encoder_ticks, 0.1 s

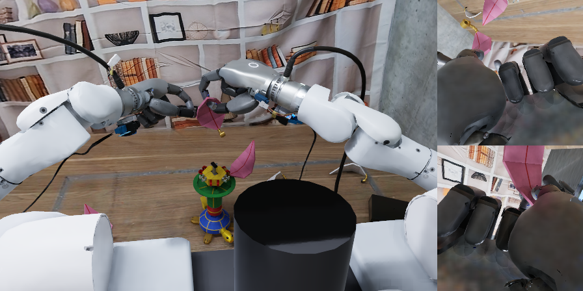R joints -33 -60 -27 -145 -20 -14 14, 471 32 433, 33 62 -71, -74 -30 -60, 1, tips -26 -166 220, -24 -173 221, -7 -148 128, 12 -151 122, 32 -151 116. L joints 31 64 12 -151 -26 62 -15, 490 61 401, 9 -74 -67, 97 21 -11, 24, tips -40 151 230, -41 184 230, -12 147 136, 10 150 133, 29 151 125. Camera -204 71 813, 80 -8 -59, -10 -99 0
1669,1362,1745,401,1825,1884,2203,1,-26,-166,220,-24,-173,221,-7,-148,128,12,-151,122,32,-151,116,2395,2771,2180,328,1750,2752,1873,24,-40,151,230,-41,184,230,-12,147,136,10,150,133,29,151,125

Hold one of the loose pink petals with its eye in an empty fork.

1668,1363,1745,402,1824,1884,2203,0,-27,-165,221,-24,-173,221,-7,-148,128,12,-151,122,32,-151,116,2410,2747,2212,315,1773,2763,1920,23,-40,151,230,-41,184,230,-12,147,136,10,149,133,29,151,125
